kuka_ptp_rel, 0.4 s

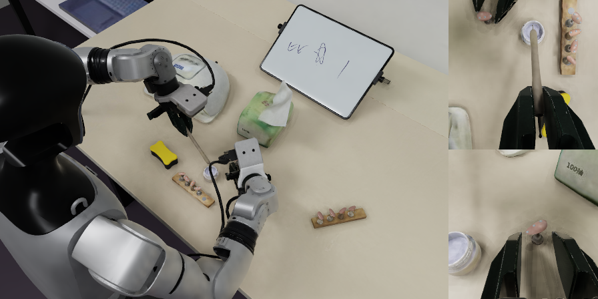R joints -29 -25 12 12 7 26 47, 351 -56 18, 48 74 -47, 83 -55 -1, 26. L joints -81 45 -59 0 -19 53 -72, 297 45 110, -2 -40 -92, -100 5 0, 8. Camera -57 -358 739, 46 39 -80, 63 -77 -1

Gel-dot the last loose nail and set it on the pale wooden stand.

R: PTP_REL {A1 -0.82, A2 0.63, A3 0.59, A4 2.38, A5 -0.48, A6 -1.55, A7 -0.18}
R: GRIP(16.0)
L: GRIP(0.0)
